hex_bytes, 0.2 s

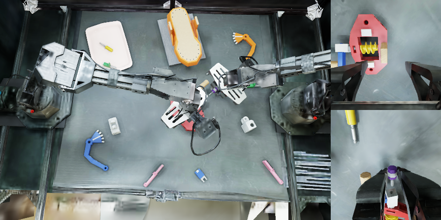R 192 900 339, -16 97 20, 64 25 -73, 13. L 56 825 227, -2 100 0, -75 -1 -66, 65. Camera 937, 1 96 28, 100 -1 0

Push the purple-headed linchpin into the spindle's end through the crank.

7FB7F97F9800800800FFF804800806800800800100
